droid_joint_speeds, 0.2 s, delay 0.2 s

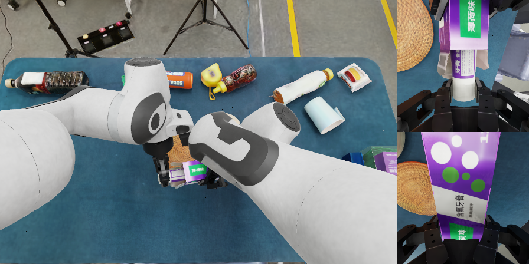R joints 20 6 -1 -146 54 143 8, 402 -41 98, -10 48 -87, -98 -18 1, 54. L joints 0 15 -21 -126 -7 113 14, 385 60 118, -50 -3 -87, -84 -23 49, 30. Camera 221 -29 835, 38 -1 -93, -2 -100 0

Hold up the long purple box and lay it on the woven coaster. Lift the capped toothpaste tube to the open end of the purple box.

[0.13, 0.28, 0.07, 0.29, 0.09, 0.16, 0.25, 0.36, 0.02, 0.19, 0.18, 0.22, 0.18, -0.06, 0.29, 1.00]
